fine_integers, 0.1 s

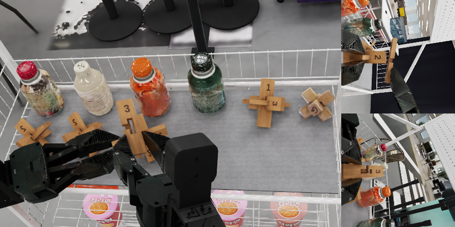R 490 7 187, 80 54 -26, 45 -82 -35, 24. L 511 55 135, 42 -91 -4, -90 -41 -13, 8. Camera 151 -202 733, 56 24 -79, 14 -97 -19
48972,651,18671,-21077,-2383,-14468,2419,51070,5538,13537,15176,-11133,15784,781

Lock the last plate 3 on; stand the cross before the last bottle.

49065,673,18131,-20792,-2485,-14680,0,51072,5541,13535,15176,-11116,15781,0
